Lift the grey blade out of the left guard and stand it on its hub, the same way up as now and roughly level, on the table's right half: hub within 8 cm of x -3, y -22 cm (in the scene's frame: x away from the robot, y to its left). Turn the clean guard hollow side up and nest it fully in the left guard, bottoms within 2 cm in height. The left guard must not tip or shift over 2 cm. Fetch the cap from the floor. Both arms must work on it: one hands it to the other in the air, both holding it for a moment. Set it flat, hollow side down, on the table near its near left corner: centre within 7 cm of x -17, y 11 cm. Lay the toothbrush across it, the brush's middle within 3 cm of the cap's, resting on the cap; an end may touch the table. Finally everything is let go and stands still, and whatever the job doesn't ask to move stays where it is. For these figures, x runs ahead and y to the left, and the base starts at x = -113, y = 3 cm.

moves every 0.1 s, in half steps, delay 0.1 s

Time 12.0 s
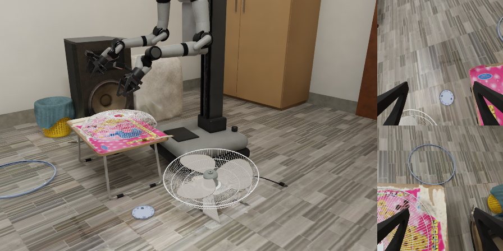C520 R351597736431568476448477583089e457540784 L423594609444567451452522585089e517540679

B519498500
B519498499
B519498499
B519498499
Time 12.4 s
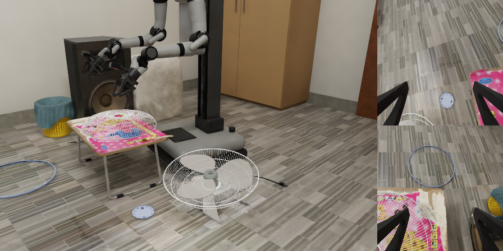C520 R347597734431568476448477583089e452540782 L418594607444567451453522585089e513540677

B519497500
B519497500
B519497500
B514498500
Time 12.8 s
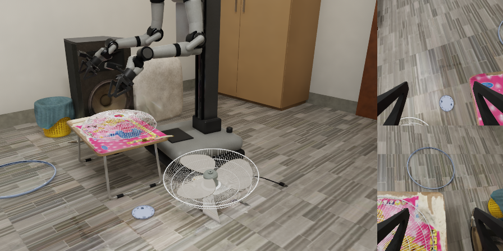C520 R343597732431568476449477583089e449540780 L414594605444567451453522585089e509540675

B509499500
hold
hold
hold
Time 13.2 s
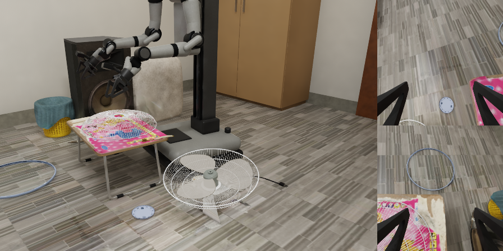C520 R341597731431568476449477583089e446540780 L412594604444567451453522585089e508541674

hold
R517496494504490498500 L533502498504496498500
R534490489508480493500 L568506498508492498500
R552488486513468489490 L604514495512486495500
R561492491516464488490 L625526500514484492500
R565490491519460488488 L633526505516484493500
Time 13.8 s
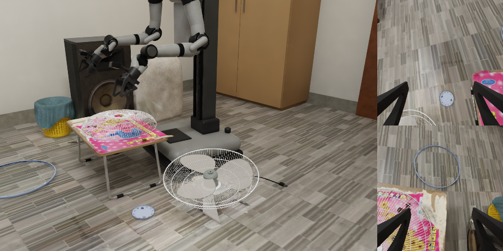C520 R347594728438572470435475572081e446539786 L425594603448570451447519583089e515542676

R567490492520460486494 L633520505517486494500
R563486490520458486490 L634520503516486493500
R556480491519458488493 L631520504516484493500
R552476490518458489489 L632520506517484494500
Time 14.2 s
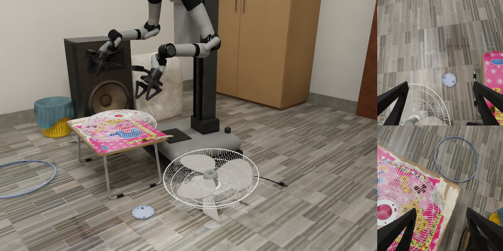C520 R362593725457582463415476547067e442532798 L452597602456576453438513577089e530544683

R552478490519458490493 L630518505517484494500
R552478490519458490490 L630518505517484494500
R550476489518460489494 L628518506517484494500
R547474490518460492490 L629516504517484494500
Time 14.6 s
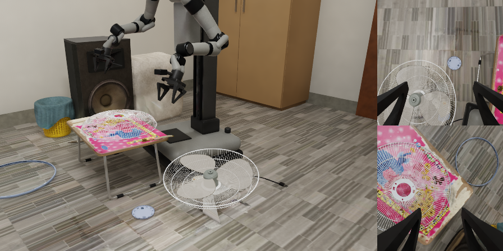C520 R375590721476590463403481516053e434521804 L478599602465583457429507570089e540543689

R550474489518458492493 L629516504517486494500
R553472489518458489489 L630516503516484493500
R549470487517460491493 L630516503516484493500
R545470482514460492490 L626516505516484496500
